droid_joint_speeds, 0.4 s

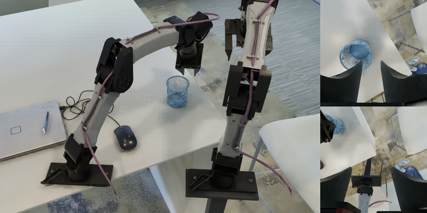R joints -12 86 110 -88 -5 -10, 274 -278 304, 44 0 -90, -1 -100 -1, 87. L joints -46 127 124 -60 -15 -34, 373 -119 153, 49 -14 -86, -16 -98 7, 39. Camera -581 -61 938, 70 4 -71, 5 -100 0

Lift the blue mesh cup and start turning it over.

[0.00, 0.00, 0.00, 0.00, 0.00, 0.00, 0.00, 0.00, 0.02, -0.42, 0.43, 0.01, 0.01, 0.54]
